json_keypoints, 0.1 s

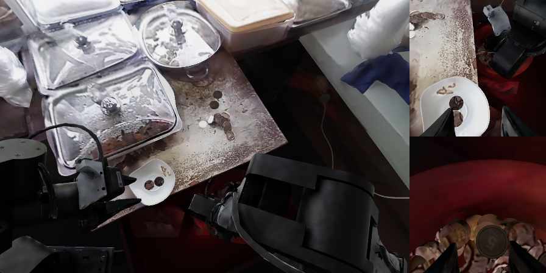R 188 -120 -119, 52 -35 -78, -57 -82 -2, 41. L 142 145 128, 28 -74 -61, -93 -36 1, 40. Camera 56 -2 566, 42 1 -91, 2 -100 -1
{"right": {"points": [125.4, -78.3, -25.4, 205.3, -94.7, -118.6, 170.1, -145.0, -119.7]}, "left": {"points": [108.2, 234.3, 201.0, 114.3, 134.6, 128.2, 169.9, 156.3, 127.6]}}

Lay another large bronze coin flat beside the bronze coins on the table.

{"right": {"points": [122.6, -85.9, -27.0, 202.6, -105.5, -119.6, 167.3, -155.7, -119.1]}, "left": {"points": [107.3, 233.3, 210.8, 112.0, 131.4, 140.9, 168.4, 151.8, 140.7]}}
